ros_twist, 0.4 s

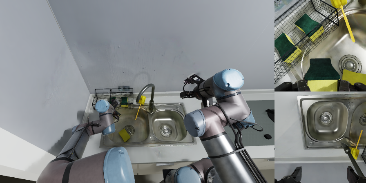R 368 -306 417, 48 -1 -88, 3 100 0, 88. L 452 188 114, 38 -4 -92, -65 -72 -23, 51. Camera -62 7 957, 67 -1 -75, -2 -100 -1

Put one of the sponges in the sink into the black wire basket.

right_twist: {linear: {x: 0.000, y: 0.000, z: 0.000}, angular: {x: 0.00, y: 0.00, z: 0.00}}
right_gripper: {position: 0.088}
left_twist: {linear: {x: 0.191, y: 0.053, z: 0.103}, angular: {x: -0.45, y: -0.68, z: 0.80}}
left_gripper: {position: 0.010}
